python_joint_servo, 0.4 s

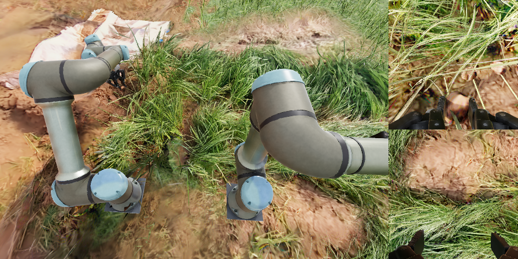R joints 3 -95 99 -94 -90 -71, 157 -725 480, -1 0 -100, 26 97 0, 87. L joints 100 -43 71 -103 -104 -47, 658 456 174, -23 -28 -93, -85 52 6, 32. Camera -152 -41 1142, 48 1 -88, 6 -100 1
right.servo_j([0.054, -1.661, 1.729, -1.649, -1.575, -1.247])
right.gripper.move(0.087)
left.servo_j([1.737, -0.749, 1.246, -1.794, -1.822, -0.829])
left.gripper.move(0.032)

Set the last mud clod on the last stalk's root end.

right.gripper.move(0.088)
left.servo_j([1.728, -0.643, 1.183, -1.840, -1.832, -0.872])
left.gripper.move(0.000)
